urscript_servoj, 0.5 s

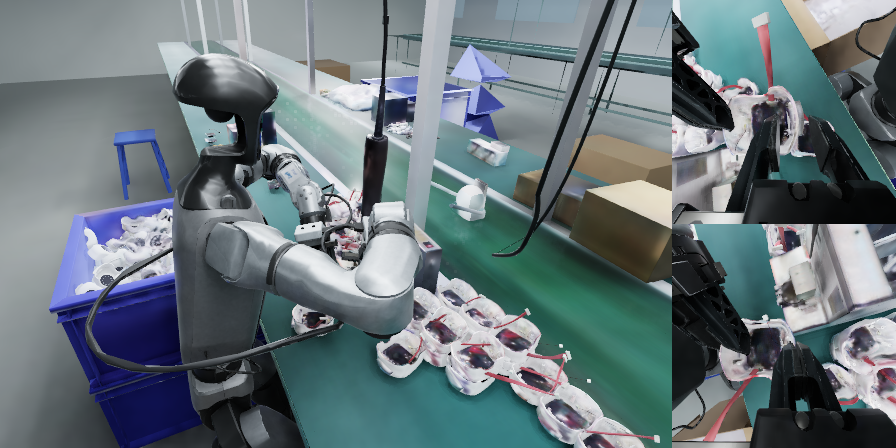R joints -78 -73 55 -28 88 61 19, 222 -59 131, 4 55 -83, 94 -31 -17, 2. L joints -80 62 -68 -49 -55 43 -23, 149 -32 123, -11 -69 -71, -92 35 -20, 31. Camera -50 -572 583, 34 80 -50, 92 -39 0
servoj([-1.3562, -1.2694, 0.9621, -0.4856, 1.5273, 1.0680, 0.3327]) # right
rq_move(249) # right
servoj([-1.3976, 1.0779, -1.1932, -0.8500, -0.9679, 0.7511, -0.4017]) # left
rq_move(156) # left

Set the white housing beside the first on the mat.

servoj([-1.3562, -1.2688, 0.9621, -0.4856, 1.5276, 1.0670, 0.3320]) # right
rq_move(255) # right
servoj([-1.4647, 1.1845, -1.1091, -0.8682, -1.0648, 0.7358, -0.4861]) # left
rq_move(154) # left
